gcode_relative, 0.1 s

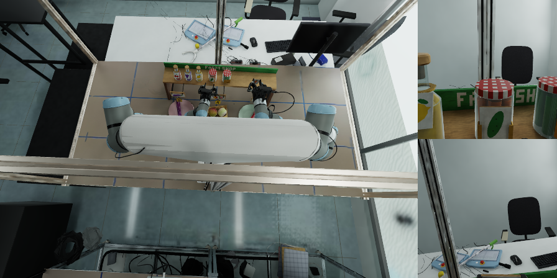R 495 -256 477, 98 2 -20, -1 -99 -15, 43. L 582 57 285, 96 -16 -21, -17 -99 1, 62. Camera -233 23 1540, 29 2 -96, 4 -100 -1

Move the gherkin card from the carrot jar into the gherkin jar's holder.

T1 G91 G1 X0.0 Y0.0 Z0.0 A0.0 B0.0 C0.0 S29.8
T2 G91 G1 X0.0 Y0.4 Z-0.1 A0.0 B0.0 C0.0 S62.1
